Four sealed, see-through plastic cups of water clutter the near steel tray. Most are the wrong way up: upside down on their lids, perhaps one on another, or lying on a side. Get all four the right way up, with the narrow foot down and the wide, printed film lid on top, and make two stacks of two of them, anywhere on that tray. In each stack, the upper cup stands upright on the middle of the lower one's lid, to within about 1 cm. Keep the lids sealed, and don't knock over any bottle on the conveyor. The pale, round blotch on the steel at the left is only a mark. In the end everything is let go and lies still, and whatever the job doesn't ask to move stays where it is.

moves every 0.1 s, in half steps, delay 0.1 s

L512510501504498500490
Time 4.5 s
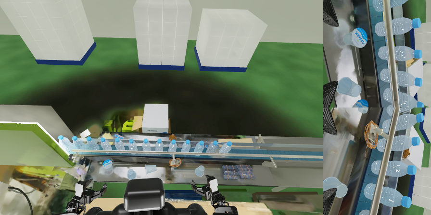C547 R567767335477559577595498530094e564725203 L403769331523558578597498474095e413729200

L524522503508498500490
L554550501516496495491e523456469
L574568503522494493495e523456471
L596588493520496489500
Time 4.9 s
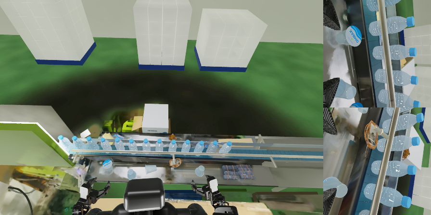C547 R567767335477559577595498530094e564725203 L411776334519547586597502477085e418727197

L598588497522494489500
L598588501525494489500e519534517
L596584507526494491500e502552532
L594584506524496493500
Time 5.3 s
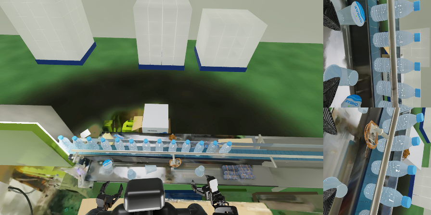C547 R567767335477559577595498530094e564725203 L429792334517528594598502482085e424731199

L590576508524496493500
L564558509518496493500e500560550
L542540508512496495500e476544541
L522518505506502500500
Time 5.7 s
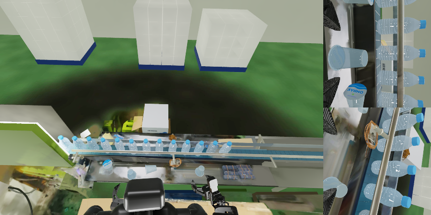C547 R567767335477559577595498530094e564725203 L441803335514514598599500486085e426740207

L514508501
hold
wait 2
L503500514
L505502528
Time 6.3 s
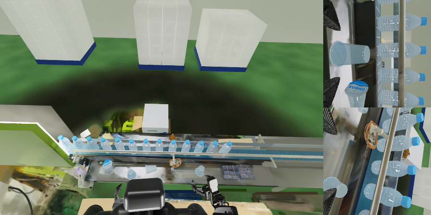C547 R567767335477559577595498530094e564725203 L443804336515514598599500485085e423744210

L509506554e470530537
L511510574e462540554
L516506577
L513504569
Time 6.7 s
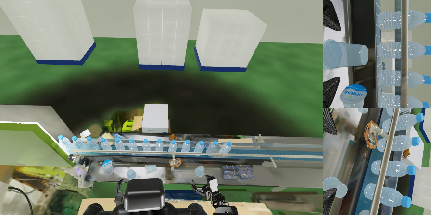C547 R567767335477559577595498530094e564725203 L445806348515514598599501485085e418749217

L506504548e472522541
L505502530e460514534
L507502512500502500460
L504500504500500500460
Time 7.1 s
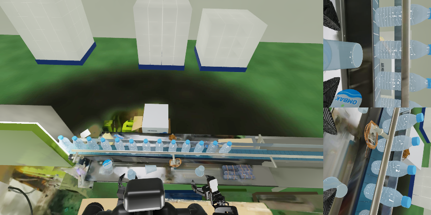C547 R567767335477559577595498530094e564725203 L446806355515514598599500485080e414752224

L500502502500500500460e469500513
L500502502500500500477e463500516
L502502502498502500485
L502502500498500500485
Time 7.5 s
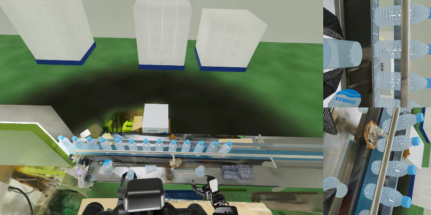C547 R567767335477559577595498530094e564725203 L446806356515514598599500485056e410752226

L502492500500500500485
L502480498e474492499
L492462502503500514490e462484496
L486448507505502530490
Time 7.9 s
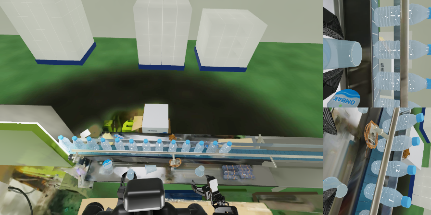C547 R567767335477559577595498530094e564725203 L445804356514515598599505485056e406751225

L471450511511500554490
L457462514513500573490
L451468516514500581490
L451468516514500583490
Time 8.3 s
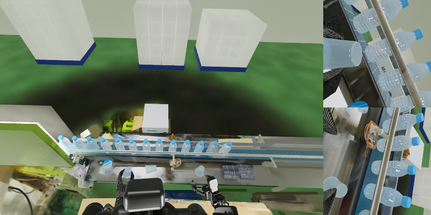C547 R567767335477559577595498530094e564725203 L438797358508513599584553486056e400748225

L451466514514500583490
L454466510516500583490e484494503
L454462506516500585490e486492501
L454464500514498585490
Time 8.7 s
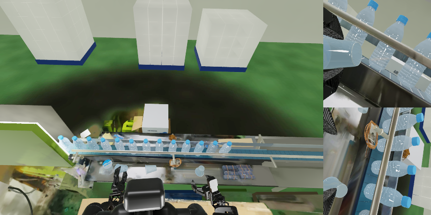C547 R567767335477559577595498530094e564725203 L427791360502505600534594494056e395746226

L454462500514500583490
L456464500512500584490
L450468500512500586490
L452466502514500585490
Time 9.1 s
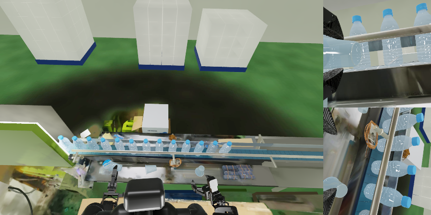C547 R567767335477559577595498530094e564725203 L418783360502497600471596504056e390744228

L450474510514500585490
L451480518514500585490
L447488531514498587490
L444490539516498587490
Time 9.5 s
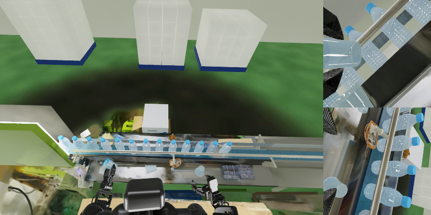C547 R567767335477559577595498530094e564725203 L409780363507490599420559512056e385743233

L444490541516500581490
L444488539514498579490
L457488530511498560490
L469490521508498538490
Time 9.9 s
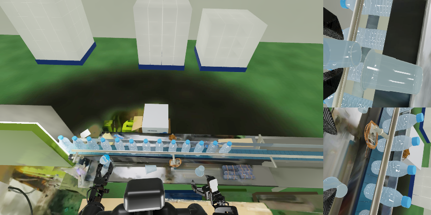C547 R567767335477559577595498530094e564725203 L400779369514487598401508515056e381743240

L484492511505500518490
L490492506
L498492502
L498492502
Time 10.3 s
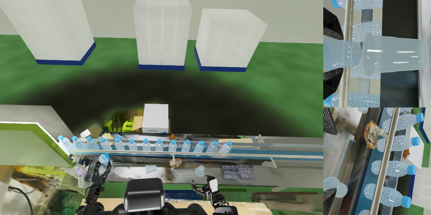C547 R567767335477559577595498530094e564725203 L399779371515487598401499515056e380743242

L498492502
L498492502
L500492502
L500492500
L498494500
L500494500
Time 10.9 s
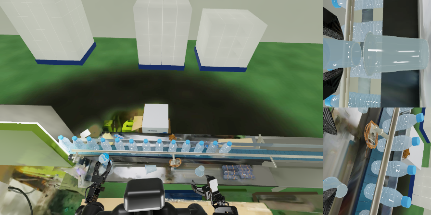C547 R567767335477559577595498530094e564725203 L398779371515486598401499515056e381744242

L500494500
L500494500
L500494500
L498496500
L498496500
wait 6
L500508500
L500516498
L502524498
L502530498
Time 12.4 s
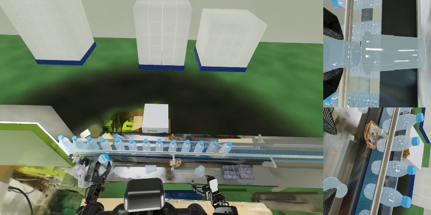C547 R567767335477559577595498530094e564725203 L398781370515486598401499515056e382745242

L504522500
L502514502
L504504502
hold
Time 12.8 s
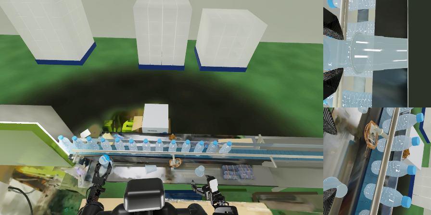C547 R567767335477559577595498530094e564725203 L398785370515486598401499515056e384747243

L502500502502500498528
L502500502502500498528
L502504502500500500524
L504506500498500500511
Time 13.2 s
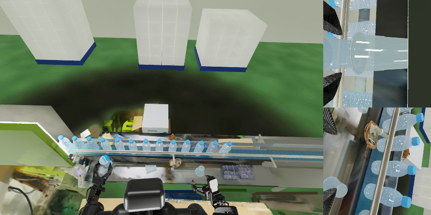C547 R567767335477559577595498530094e564725203 L398784370515485598401500515080e385748243

L501506484
L500506468
L512510447490498490500
L525512435481496481500
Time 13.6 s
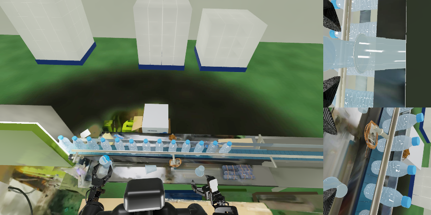C547 R567767335477559577595498530094e564725203 L398784365513486598401503513083e384745239

L561518437466494462491
L584522448453492446491
L610516457451492438493
L612518463449492438500
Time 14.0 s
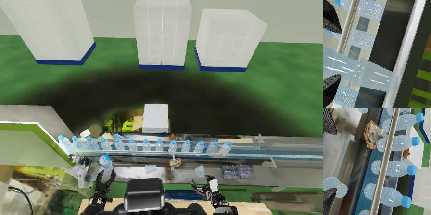C547 R567767335477559577595498530094e564725203 L410788356504512599408539499075e379736230

L613514479449492436500
L612510493451490436500
L612506505453490436500
L613502513453490436500
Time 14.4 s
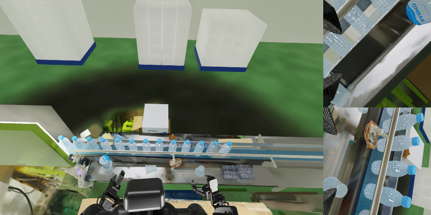C547 R567767335477559577595498530094e564725203 L431794352509547588437571469074e380736230

L609498517455488438500
L609498517455488438500
L609500509455488436500
L604498507455488438500
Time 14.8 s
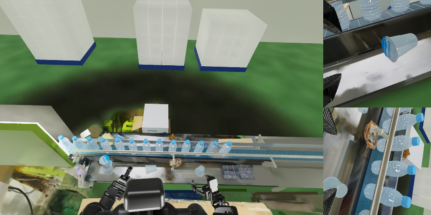C547 R567767335477559577595498530094e564725203 L453797353528568568476573436074e389747236

L598500503457488442500
L590504504457488444500
L566504501468490457500
L540502506481492475500e543520512
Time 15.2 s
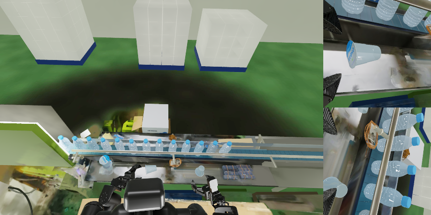C547 R567767335477559577595498530094e564725203 L471798353551570550508554416074e401756242

L522502501491498488500
L508500502
hold
hold
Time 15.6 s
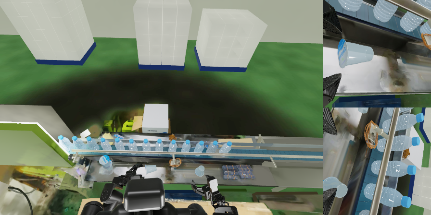C547 R567767335477559577595498530094e565725203 L473798353554569548512550414074e405758243

L504500498
L504500498
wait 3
R512514507498498500486 L510510506
R525528515496498498486 L517518513
R552558534490496496488e582508546 L531536527
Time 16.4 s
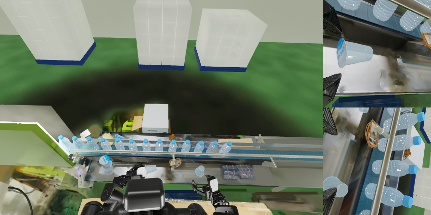C547 R570770336477560576595498530087e570726207 L475800354554570548512550414074e406759245

R570578547486494497494e603512569 L544550538
R581588554484490495500 L546552538
R579586556486490497500 L542546536e512512551
R558562545490494496500 L527530525e498504540
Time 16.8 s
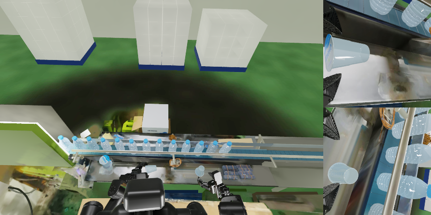C547 R585787345474568568594500535081e584728218 L483810361554569548513550414074e410761251

R539542530494496496500 L515518513
R517518515 L504506508500500500468
R506506506 L502502504500500500468
L502500502500500500473
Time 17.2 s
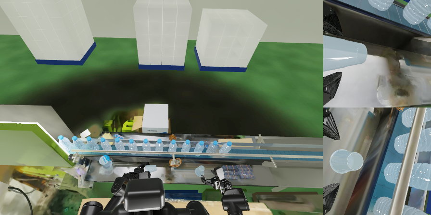C547 R590792349474571566593500537081e591730225 L485812363554569548512550414059e410762255

L502500500500500500484e485498513
L502500500500500500484e483496513
L502502500500500500484
L500490500
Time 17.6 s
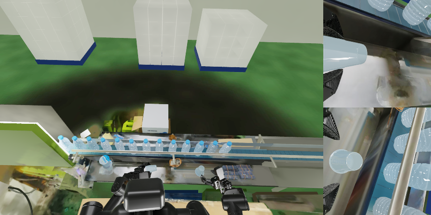C547 R590792349474571566593500537081e591730226 L485812363554569548512550414059e408761257

L500478500
L498462500506512510490
L494454500515520517490e461488524
L486460501530536533490
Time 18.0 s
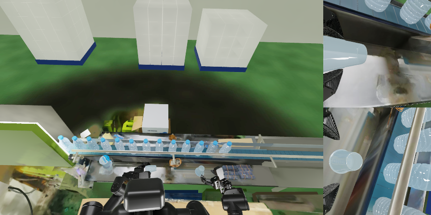C547 R590792349474571566593500537081e591730226 L484807362552571547503553415059e404760259

L482474497538552544490
L480486495540558550490
L476486497543558552490
L478488495543558552490
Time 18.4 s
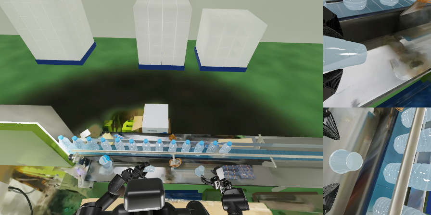C547 R590792349474571566593500537081e591730226 L479805361545575548452566442059e390753267

L476488497543558552490
L478486497541558552490
L478484497540558550490
L478484497542558550490
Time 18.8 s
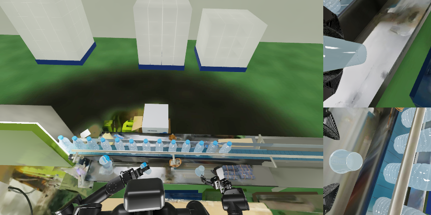C547 R590792349474571566593500537081e591730226 L474803359538576553414550490059e380744276

L476486497543558552490
L480486497540556550490
L482486499538554546490
L486488499528540533490
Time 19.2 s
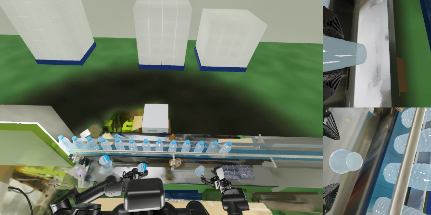C547 R590792349474571566593500537081e591730226 L469802358534573560408512537059e374737281

L492488500519526521490
L498490502510512510490
L502492500
L502494502
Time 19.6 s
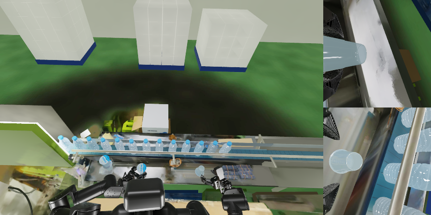C547 R590792349474571566593500537081e591730226 L468802358534571562412500548059e373734283

L502494502
L500494504
L500494504
L500494504
L502494504
L502494504
L502494502
L502494502
L502496502
L500496504
L500496502
R498508508 L500502502
R495516516 L500508502
R485532531 L500520500
R480542545 L502524498
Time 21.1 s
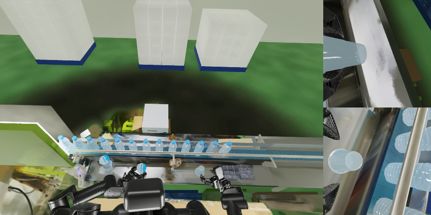C547 R589796352475571566593499536081e591732229 L468803358534571562412500548059e373735283

R478542545 L502518498
R480536543 L502512498
R487522531 L502504500
R491512518 L504502500
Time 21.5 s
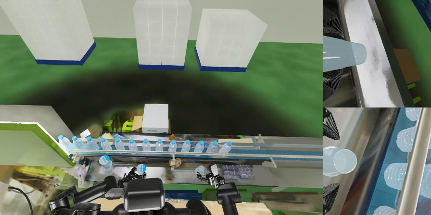C547 R585804359474571566593500537081e592736235 L468806358534571562412500548059e373736282

R496504510500500500460 L504500500500500500526
R498502504500500502460 L504500500500500500526
R500498504500500500461 L502500500500500500523
R500498502500500500478 L502500500500500500511
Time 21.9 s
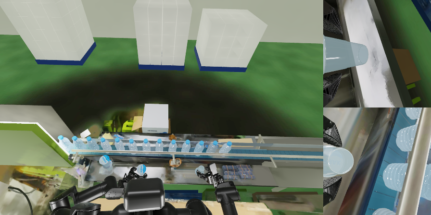C547 R585805360474571566593500537053e592737237 L468806358534571562412500548081e373735282

R498498502500500500483 L493500486
R498500502500500500483 L487500473
R498488500500500502483 L482500455490494494500
R496476500 L481500445479488489500
